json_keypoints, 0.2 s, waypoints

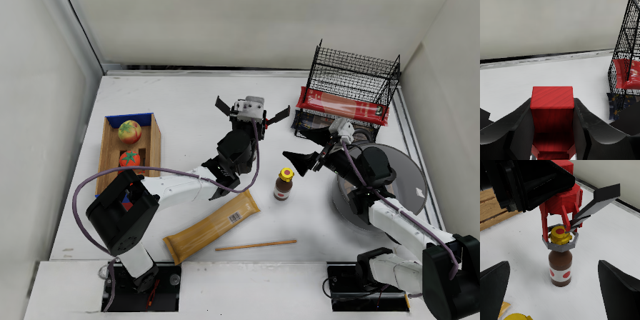R 303 -107 230, 60 80 9, 80 -60 -1, 80. L 395 7 252, 98 -18 8, -18 -98 1, 32. Camera -155 46 951, 49 -1 -87, 0 -100 1
{"right": {"points": [231.5, -202.3, 218.7, 263.1, -76.8, 230.3, 343.0, -136.5, 229.7]}, "left": {"points": [277.3, 29.0, 243.0, 390.3, -18.1, 252.4, 399.7, 33.0, 251.9]}}

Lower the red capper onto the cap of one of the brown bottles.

{"right": {"points": [231.4, -202.2, 218.7, 263.2, -76.7, 230.3, 343.0, -136.5, 229.7]}, "left": {"points": [277.1, 28.4, 235.2, 393.2, -2.3, 244.4, 396.7, 17.4, 244.2]}}
